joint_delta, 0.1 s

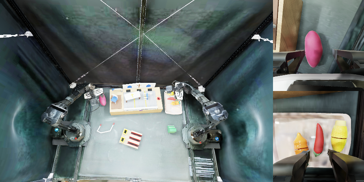R joints -71 6 24 10 58 -74, 320 -323 74, -1 13 -99, 100 -1 -1, 33. L joints 69 -4 32 -12 63 146, 272 324 88, -10 -17 -98, -32 94 -13, 63. Camera -198 29 1249, 43 -2 -90, 2 -100 3

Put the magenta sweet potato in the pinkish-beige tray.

R501496498500499501501 L500500500500500500501
